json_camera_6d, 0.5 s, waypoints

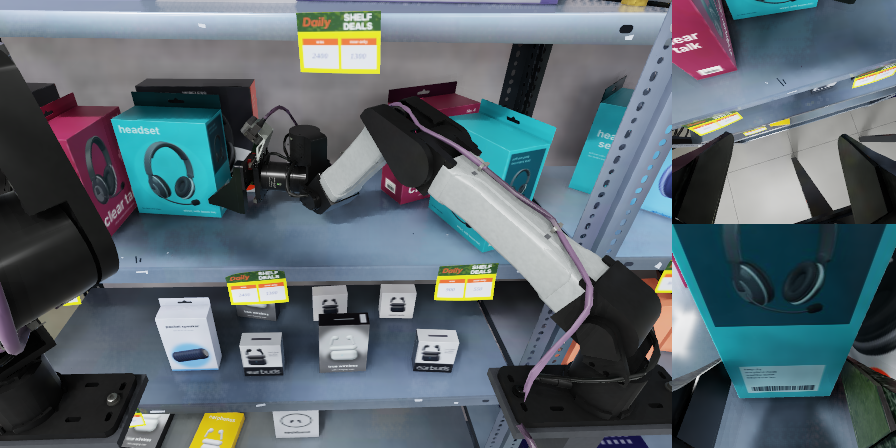R -229 -75 796, -99 -10 9, 13 -55 83, 86. L -362 -44 467, 23 -3 97, 96 16 -22, 86. Camera 424, 1 -84 -55
{"right": {"position": [-0.229, -0.075, 0.796], "rotation": [0.029, -0.831, -0.556, 0.133, -0.548, 0.826], "gripper": 0.086}, "left": {"position": [-0.362, -0.044, 0.467], "rotation": [0.145, -0.987, -0.062, 0.963, 0.155, -0.220], "gripper": 0.086}}

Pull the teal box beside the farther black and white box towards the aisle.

{"right": {"position": [-0.256, -0.066, 0.798], "rotation": [0.008, -0.848, -0.530, 0.135, -0.524, 0.841], "gripper": 0.087}, "left": {"position": [-0.362, -0.044, 0.466], "rotation": [0.145, -0.988, -0.062, 0.963, 0.155, -0.221], "gripper": 0.087}}
